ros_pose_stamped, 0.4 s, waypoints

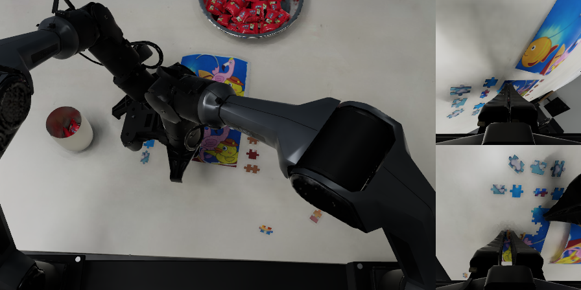R 246 58 25, -1 -2 -100, 99 -12 -1, 12. L 329 96 17, -22 -56 -80, 36 -81 46, 0. Camera -1 -4 704, 36 1 -93, 2 -100 0
right_pose: {position: {x: 0.2462, y: 0.0578, z: 0.0247}, orientation: {x: 0.747, y: 0.665, z: -0.013, w: 0.004}}
right_gripper: {position: 0.0118}
left_pose: {position: {x: 0.3295, y: 0.0964, z: 0.0167}, orientation: {x: 0.938, y: 0.148, z: -0.160, w: 0.271}}
left_gripper: {position: 0.0000}

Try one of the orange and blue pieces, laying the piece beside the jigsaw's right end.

right_pose: {position: {x: 0.2806, y: -0.0590, z: 0.0323}, orientation: {x: 0.748, y: 0.663, z: -0.013, w: 0.005}}
right_gripper: {position: 0.0000}
left_pose: {position: {x: 0.3286, y: 0.0984, z: 0.0118}, orientation: {x: 0.941, y: 0.144, z: -0.155, w: 0.263}}
